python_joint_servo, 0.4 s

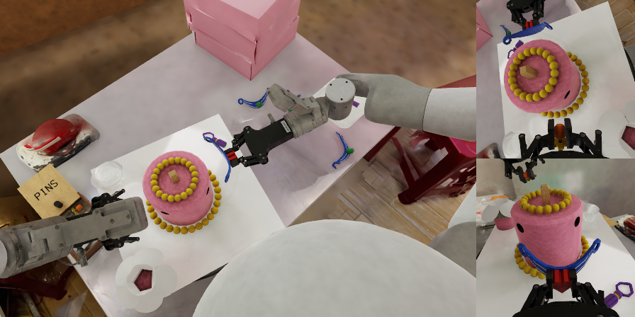R joints 85 68 -113 -100 74 -18 50, 372 -91 266, 4 97 -22, 100 -5 -3, 22. L joints -108 79 93 -127 -43 29 -61, 322 133 344, 19 -58 -79, -94 14 -32, 13. Camera 108 37 897, 37 -19 -91, -47 -89 0
right.servo_j([1.490, 1.183, -1.974, -1.741, 1.299, -0.306, 0.877])
right.gripper.move(0.022)
left.servo_j([-1.884, 1.372, 1.628, -2.213, -0.748, 0.502, -1.060])
left.gripper.move(0.013)

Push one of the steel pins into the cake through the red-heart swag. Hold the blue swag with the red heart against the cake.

right.servo_j([1.425, 1.128, -1.921, -1.726, 1.289, -0.363, 0.887])
right.gripper.move(0.008)
left.servo_j([-1.846, 1.001, 1.388, -2.261, -0.845, 0.756, -1.003])
left.gripper.move(0.000)
